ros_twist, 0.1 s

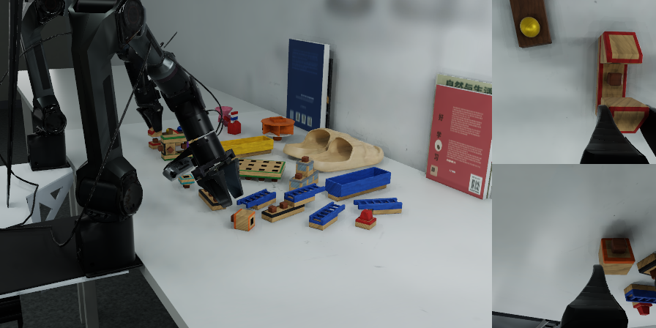R 245 -253 59, 31 -38 -87, 78 63 0, 47. L 291 334 63, 26 2 -96, 8 -100 1, 31. Camera -200 -1169 451, 44 84 -30, 89 -46 1

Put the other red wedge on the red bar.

right_twist: {linear: {x: 0.000, y: 0.000, z: 0.000}, angular: {x: 0.00, y: 0.00, z: 0.00}}
right_gripper: {position: 0.048}
left_twist: {linear: {x: 0.003, y: -0.003, z: -0.012}, angular: {x: -0.02, y: 0.04, z: -0.03}}
left_gripper: {position: 0.000}
